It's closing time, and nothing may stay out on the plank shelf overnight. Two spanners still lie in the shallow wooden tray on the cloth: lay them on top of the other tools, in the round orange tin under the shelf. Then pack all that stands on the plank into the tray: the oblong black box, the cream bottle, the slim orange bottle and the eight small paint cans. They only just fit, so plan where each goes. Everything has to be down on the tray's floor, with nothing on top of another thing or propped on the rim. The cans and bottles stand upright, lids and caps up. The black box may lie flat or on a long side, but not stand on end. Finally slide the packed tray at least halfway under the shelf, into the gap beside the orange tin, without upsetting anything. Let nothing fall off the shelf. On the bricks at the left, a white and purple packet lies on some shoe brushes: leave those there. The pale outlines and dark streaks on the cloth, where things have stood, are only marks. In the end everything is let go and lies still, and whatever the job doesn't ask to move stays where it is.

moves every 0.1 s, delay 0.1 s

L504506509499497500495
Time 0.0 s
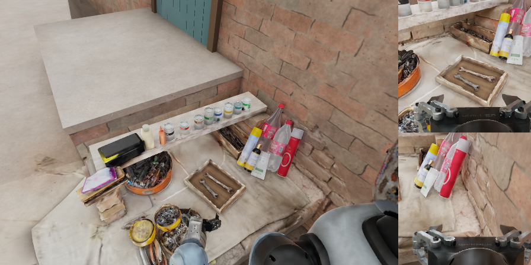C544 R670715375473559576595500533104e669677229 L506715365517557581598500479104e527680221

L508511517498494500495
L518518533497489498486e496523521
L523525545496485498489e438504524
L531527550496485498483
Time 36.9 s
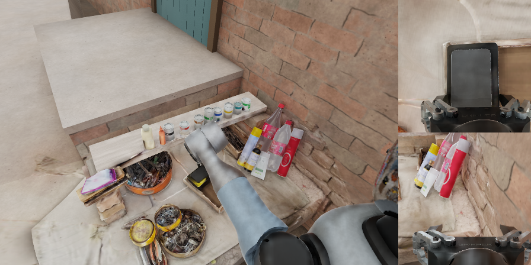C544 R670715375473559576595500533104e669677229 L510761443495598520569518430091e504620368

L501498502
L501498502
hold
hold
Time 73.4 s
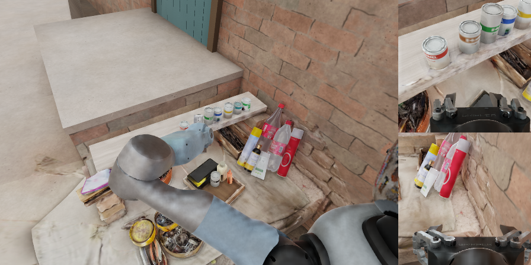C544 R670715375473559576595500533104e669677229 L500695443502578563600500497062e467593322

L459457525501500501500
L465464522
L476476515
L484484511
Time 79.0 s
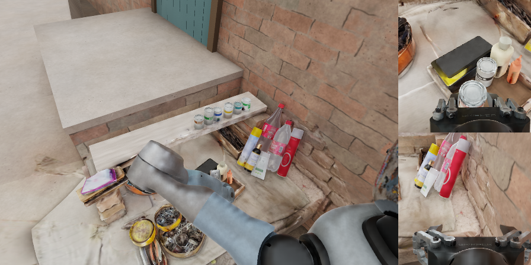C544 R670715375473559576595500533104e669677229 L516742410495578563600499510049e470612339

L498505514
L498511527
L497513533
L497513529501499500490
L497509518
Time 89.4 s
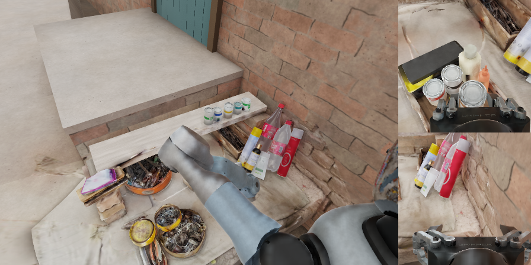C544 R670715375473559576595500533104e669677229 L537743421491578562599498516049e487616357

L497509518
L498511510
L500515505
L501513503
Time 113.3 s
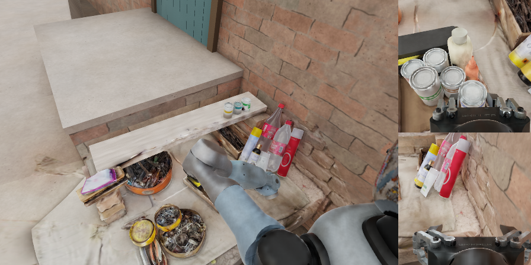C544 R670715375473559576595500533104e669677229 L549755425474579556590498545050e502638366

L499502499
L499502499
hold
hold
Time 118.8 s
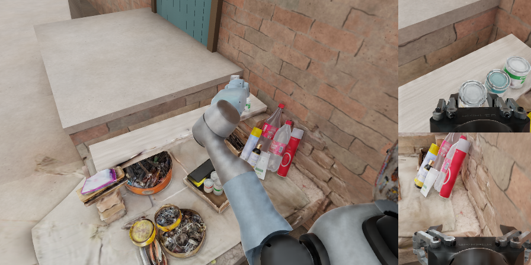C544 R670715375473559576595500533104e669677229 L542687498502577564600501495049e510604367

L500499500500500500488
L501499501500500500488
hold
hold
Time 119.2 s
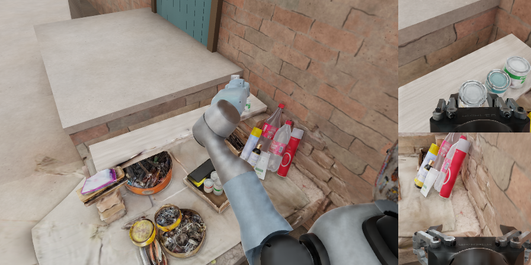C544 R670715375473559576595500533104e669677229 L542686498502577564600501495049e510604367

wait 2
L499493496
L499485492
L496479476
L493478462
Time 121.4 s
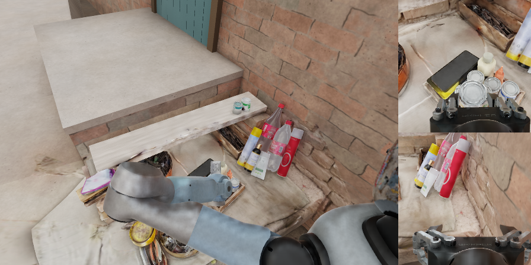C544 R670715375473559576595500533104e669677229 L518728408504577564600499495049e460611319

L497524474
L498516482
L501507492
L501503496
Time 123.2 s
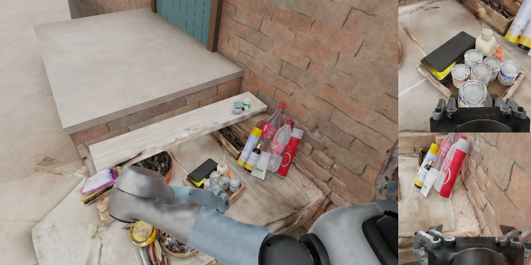C544 R670715375473559576595500533104e669677229 L520740403507578562600497493049e461616323

L508517518500502500490
L506513514
L498513508
L496516505
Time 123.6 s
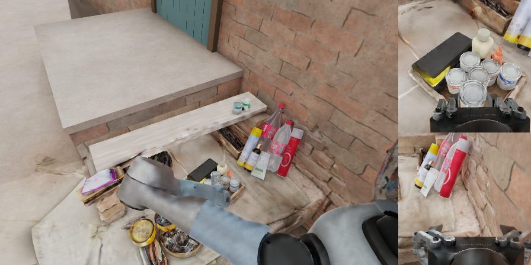C544 R670715375473559576595500533104e669677229 L522745409508578562600497491049e465619331

L497513503
L495509504
L494506506
L492506507
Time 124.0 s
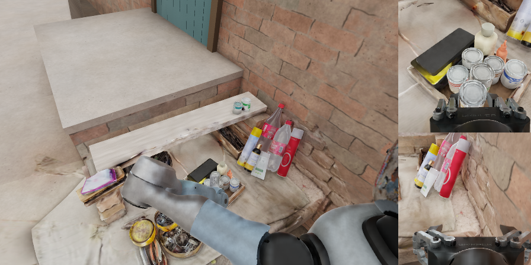C544 R670715375473559576595500533104e669677229 L521750410508578562600497491049e466621333

L494505506
L497504503
L498504502
L498504503
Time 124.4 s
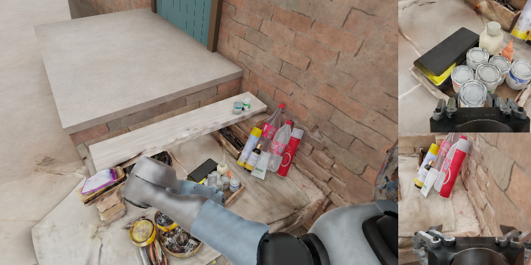C544 R670715375473559576595500533104e669677229 L519751411508578562600498491049e466622334

L497504504
L497505504
L498504503
L499502502
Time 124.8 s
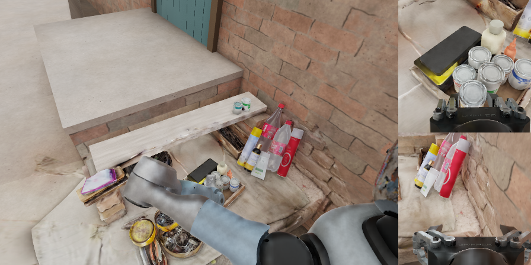C544 R670715375473559576595500533104e669677229 L517753412508578562600498491049e466622334

hold
hold
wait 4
L500500500500500500514
L500500500500500500507
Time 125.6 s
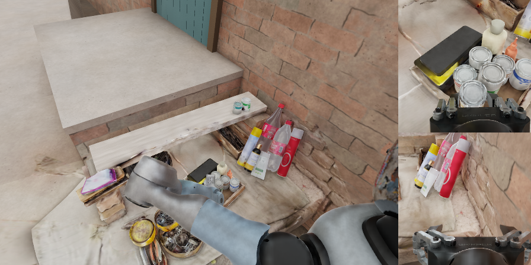C544 R670715375473559576595500533104e669677229 L517753413508578562600497491050e467622335

L500500500500500500505
hold
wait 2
L499494494
L499488489
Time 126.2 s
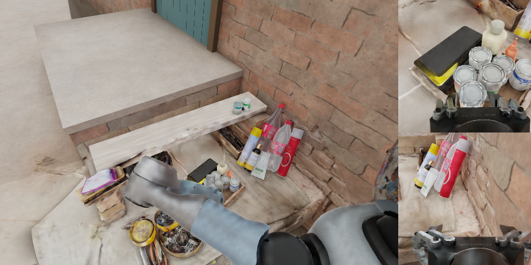C544 R670715375473559576595500533104e669677229 L517753412508578562600497491056e466622334

L500476487
L502467488
L509457510501502500500
L515453530502503500500
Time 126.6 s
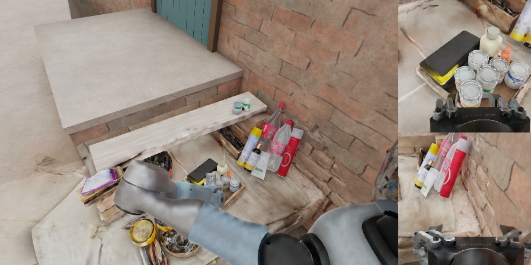C544 R670715375473559576595500533104e669677229 L517745408508578562600498491056e463618327

L518448545504504500500
L518449546503505500500
L516450548503504501505e507485508
L515450549503503501505e509486511
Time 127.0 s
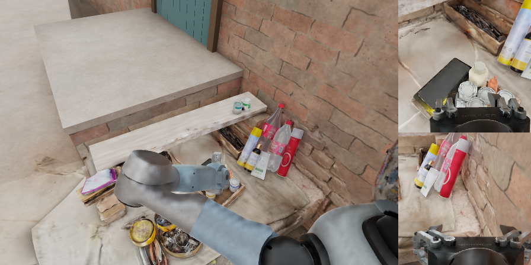C544 R670715375473559576595500533104e669677229 L525725423511577563599498485057e465609329

L516453549503503500505
L517454551503504500500
L517457552503504501500
L516459554503503501500
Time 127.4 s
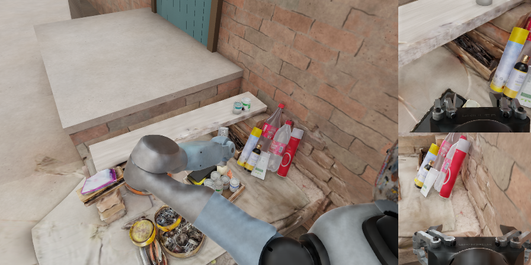C544 R670715375473559576595500533104e669677229 L532708442515576564598498479061e471604336

L517462555503503501500
L517464556503502500500
L517466557503502500500
L517469557502503501500
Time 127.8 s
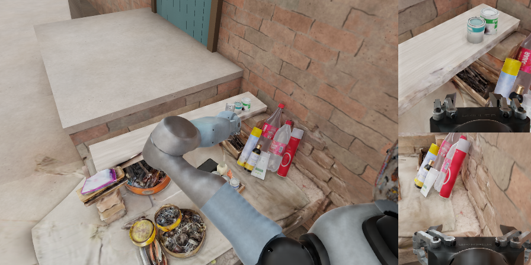C544 R670715375473559576595500533104e669677229 L541694463518574565597499474061e482599347

L517471558502503501500
L517471560
L512477551502501500500
L510481542
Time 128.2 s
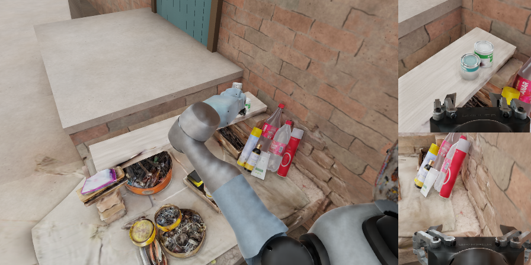C544 R670715375473559576595500533104e669677229 L550683484521573565595500469061e496598358

L502489528501500501500
L502492518e519496509
L498497508e511494503
L496498503
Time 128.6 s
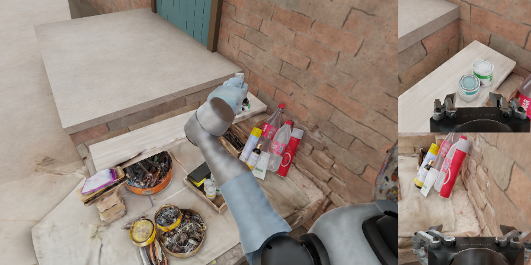C544 R670715375473559576595500533104e669677229 L553679494522572566595500468061e505599364

L497498501
L498498501
L498498500
L499499500
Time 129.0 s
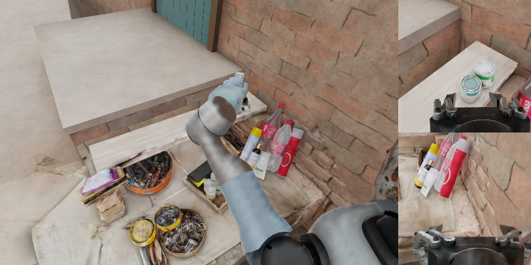C544 R670715375473559576595500533104e669677229 L553679495521572566595501469061e506598364

hold
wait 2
L501505504
L502509508
L505518515
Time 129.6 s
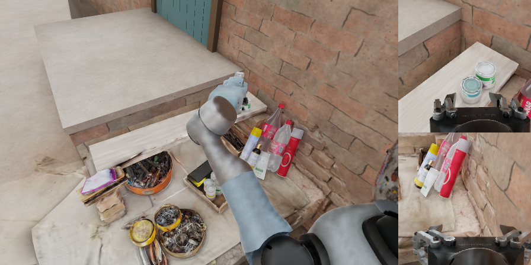C544 R670715375473559576595500533104e669677229 L553679496521572566595501469061e507599365

L505523520
L504523520
L502520518
L501515514
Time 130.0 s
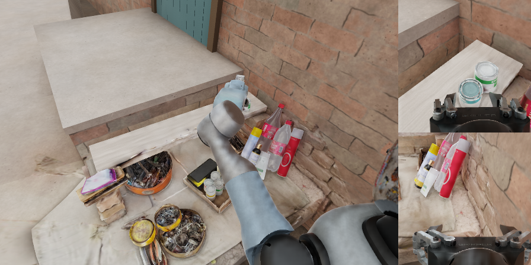C544 R670715375473559576595500533104e669677229 L556687503521572566595501468061e514606369

L501512510
L500507506
L500505504
L500503502500501500475
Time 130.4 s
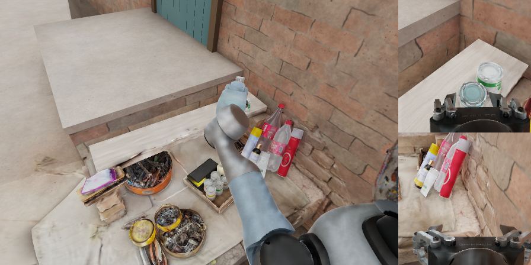C544 R670715375473559576595500533104e669677229 L556690506521572566595501469061e518611372

L500503500500501500475
L499502500500500500481
L499502500500500500488
L499502500500500500488
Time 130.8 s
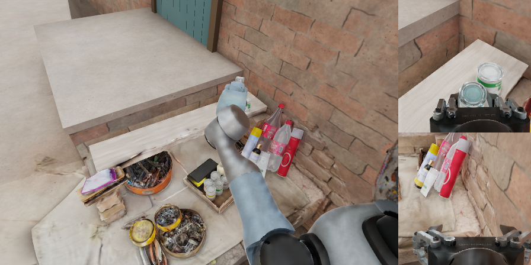C544 R670715375473559576595500533104e669677229 L557690506522572566595501468049e519612372

L499502500500500500488
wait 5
L498494496
L497486492
L496479475500498500490
L498472462501497499490
L501482443500496499490
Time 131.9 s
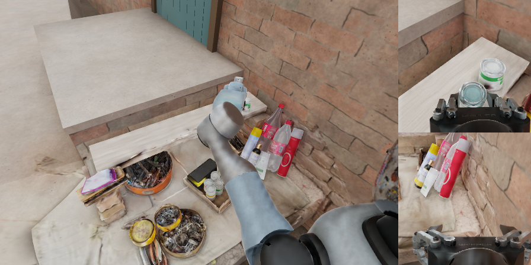C544 R670715375473559576595500533104e669677229 L552687500519572567596502471049e511606368

L504495432500495499490
L506512427499495498490
L505520430499495498490
L502530433499494499490
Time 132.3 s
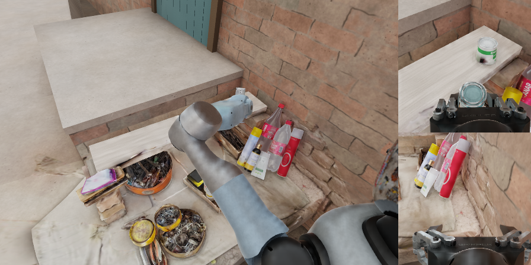C544 R670715375473559576595500533104e669677229 L549688476512572569598501481049e494597356

L501535436499493499490
L501539436498494499490
L500541436498494499490
L499542437499493499490
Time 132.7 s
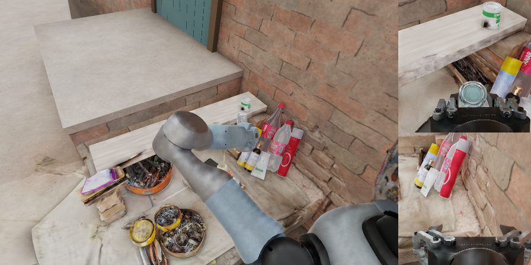C544 R670715375473559576595500533104e669677229 L547702451505572569600500493049e485599350

L499542438499493499490
L498544438498493499490
L498545439498493499490e494530503
L498546440499493499490e497535506
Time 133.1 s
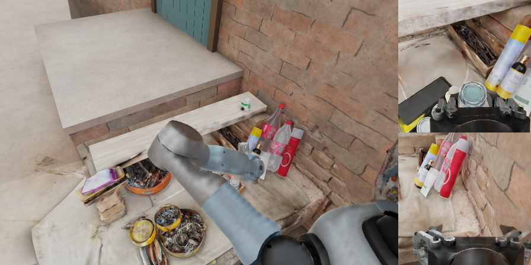C544 R670715375473559576595500533104e669677229 L544719428498572569600499504049e482607350

L498548441498493499490
L498541451498494500490
L500533461499496500490
L501521476500498499490e494531496
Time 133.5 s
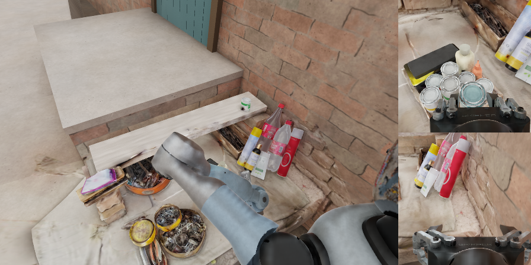C544 R670715375473559576595500533104e669677229 L542736407491573568599499515049e482620353

L501514483499499500490e488528489
L500505493
L503500499
L502497503
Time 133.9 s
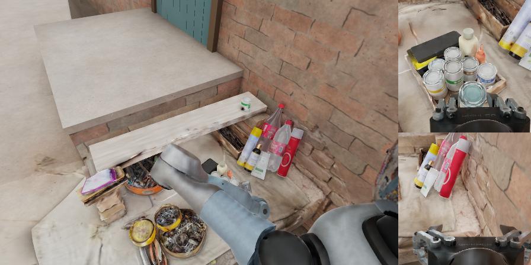C544 R670715375473559576595500533104e669677229 L542742401490573567599499516049e480629351

L501497503
L501497503
L501497502
L501497502
L501498502
L500499501
L500499501
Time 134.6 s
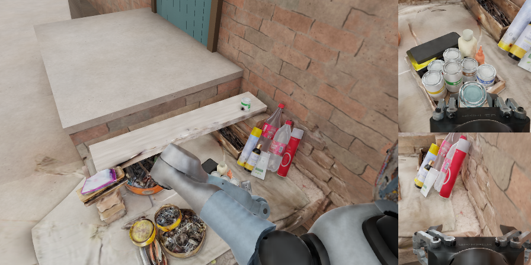C544 R670715375473559576595500533104e669677229 L542741402490573567599499516049e480629351

hold
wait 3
L497506513500499499490
L495511527
L491514534500498500490
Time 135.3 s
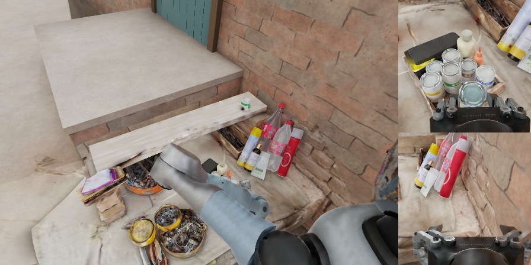C544 R670715375473559576595500533104e669677229 L542742405491573567599498516049e480629351

L492513531e501514500
L495509520e500512499
L496513511
L498517506500499500490
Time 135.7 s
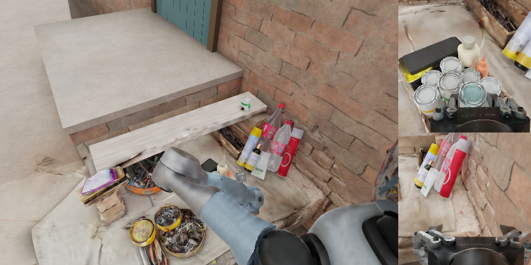C544 R670715375473559576595500533104e669677229 L540747415490573567598498518049e481633351

L499514504
L500512502
L501511500
L501512499
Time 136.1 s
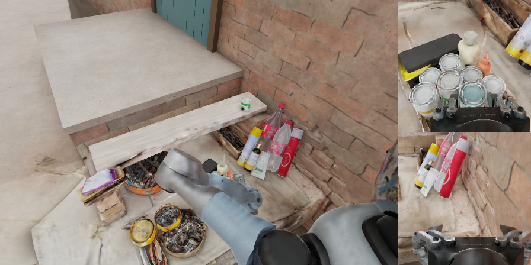C544 R670715375473559576595500533104e669677229 L539751416489573567598498519049e482636353

L501510499
L500506499
L500506499
L500507500
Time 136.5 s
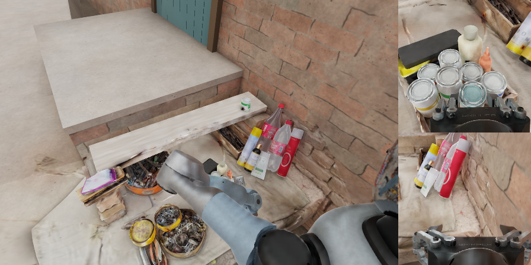C544 R670715375473559576595500533104e669677229 L539754416489573567598498519049e483638353

L501508499
L501508499
L501506499
L500504499e504499504
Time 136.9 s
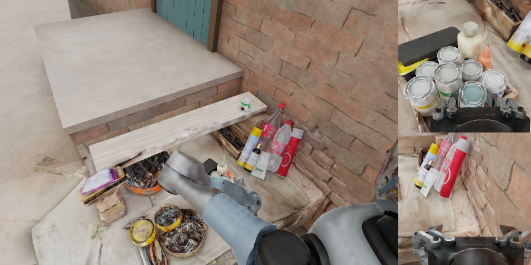C544 R670715375473559576595500533104e669677229 L539756416489573567598498519049e484639354

L500502499e504498504
hold
hold
hold
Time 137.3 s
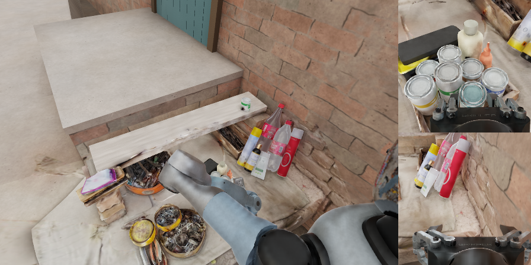C544 R670715375473559576595500533104e669677229 L539757416489573567598498519049e485638354

hold
L500500500500500500514
L500500500500500500507
L500500500500500500505
hold
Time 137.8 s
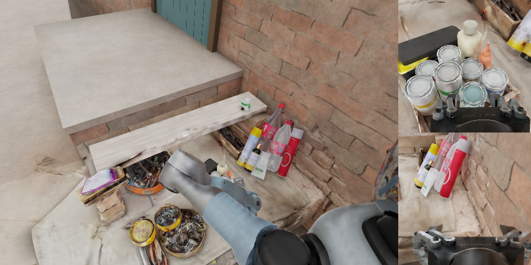C544 R670715375473559576595500533104e669677229 L540757416489573567598498519056e485638354

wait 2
L501494495
L502489490
L504477486
L505468485500502500500
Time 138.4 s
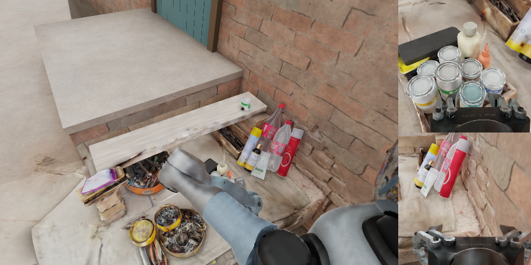C544 R670715375473559576595500533104e669677229 L540754414489573567598498519056e484636354

L509457509502508500500
L510453530503512500500
L508448544505512499500e483473483
L507448546505511499500e485477483
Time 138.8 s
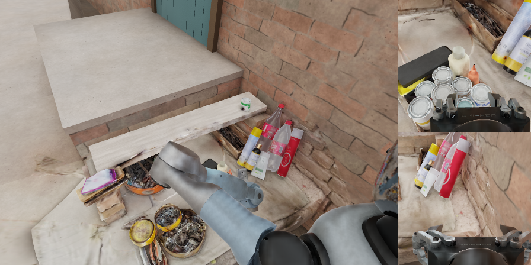C544 R670715375473559576595500533104e669677229 L544738419497572569600498506056e479625350

L506449548505511500505
L506449549505512500505
L505452551505512500505
L504454552505511500500
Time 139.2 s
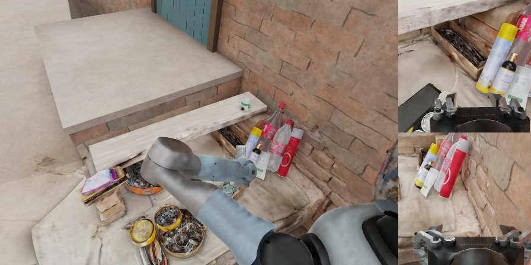C544 R670715375473559576595500533104e669677229 L548719437511568572599497487060e476616346

L505456554505510500500
L507457556506511500500
L507460558505511500500
L505463559505510500500
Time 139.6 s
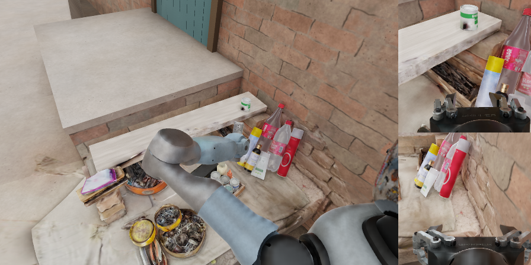C544 R670715375473559576595500533104e669677229 L553703457525564573595497470061e478610347

L505464561505510500500e518499518
L504467561504509501500
L504470563504509500500
L506471563504510500500
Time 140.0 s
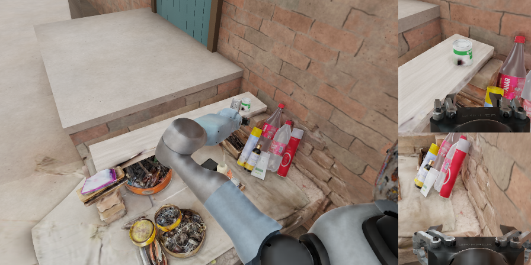C544 R670715375473559576595500533104e669677229 L558689480537560571589498454061e487609355

L500477554504507500500
L498481545504505501500
L496490530502503501500
L497494520
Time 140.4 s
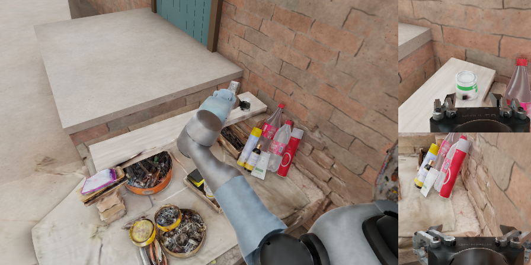C544 R670715375473559576595500533104e669677229 L561681497546557569583500445061e499611364

L496500509
L498502502
L499503499
L499503499
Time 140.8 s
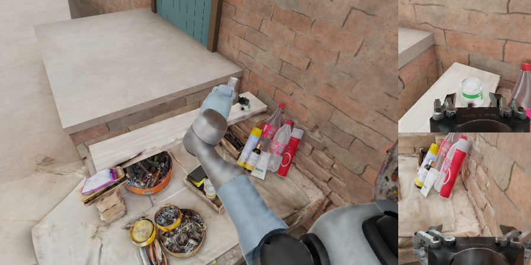C544 R670715375473559576595500533104e669677229 L561679502546556569583501444061e503612366

L499503499
L499503499
L499503499
hold
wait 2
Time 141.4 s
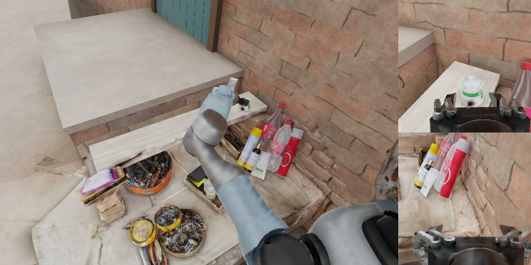C544 R670715375473559576595500533104e669677229 L561679502546556569583501444061e503612366

hold
L502503505
L505507509
L511513515
L514516520
L513516521
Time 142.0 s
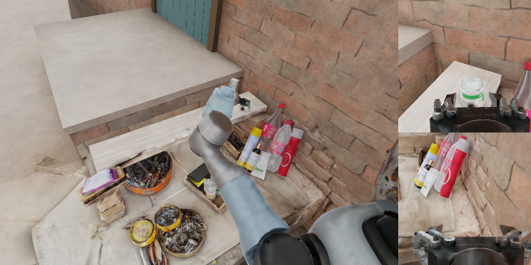C544 R670715375473559576595500533104e669677229 L564683506546557569583501444061e509616369

L510513520
L505509516
L503507512
L500504508
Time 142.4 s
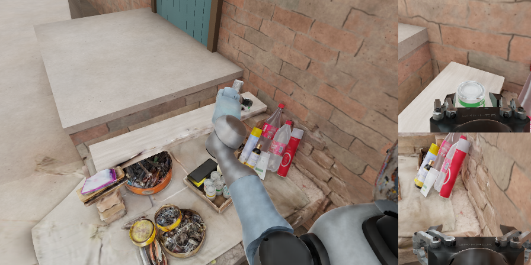C544 R670715375473559576595500533104e669677229 L568688512546556569583501444061e520624373

L501502505
L501500502500501500475
L501500501500501500475
L499500501500500500481
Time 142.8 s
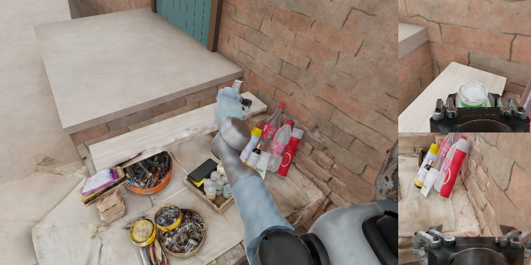C544 R670715375473559576595500533104e669677229 L569689514546556568583501444053e524627374

L500500500500500500486
L501500500500500500486
L501500500500500500486
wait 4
L499493497
L497485494
L491478480500498500490
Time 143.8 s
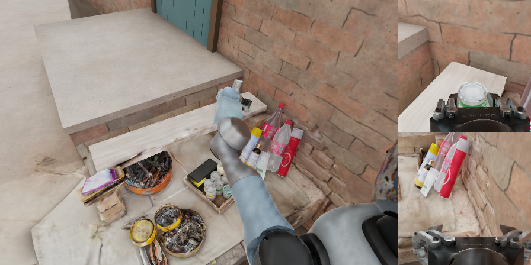C544 R670715375473559576595500533104e669677229 L568689513546557568583501444051e521625373

L488473468501496500490
L491482448500495498490
L497493435500494498490
L496505430499493498490
